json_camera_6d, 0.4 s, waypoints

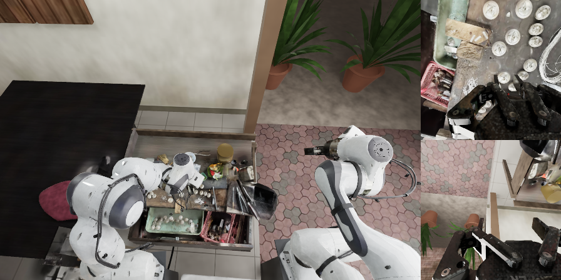R 444 43 950, -3 5 100, -100 8 -4, 88. L -111 268 1261, 3 54 84, -24 -81 53, 35. Camera 1240, -2 -54 -84
{"right": {"position": [0.444, 0.043, 0.950], "rotation": [0.077, 0.996, -0.050, -0.996, 0.075, -0.039], "gripper": 0.088}, "left": {"position": [-0.111, 0.268, 1.261], "rotation": [-0.970, 0.218, -0.108, -0.242, -0.813, 0.530], "gripper": 0.035}}

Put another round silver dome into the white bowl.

{"right": {"position": [0.444, 0.043, 0.950], "rotation": [0.077, 0.996, -0.050, -0.996, 0.075, -0.039], "gripper": 0.088}, "left": {"position": [-0.108, 0.279, 1.280], "rotation": [-0.968, 0.223, -0.116, -0.250, -0.811, 0.528], "gripper": 0.035}}
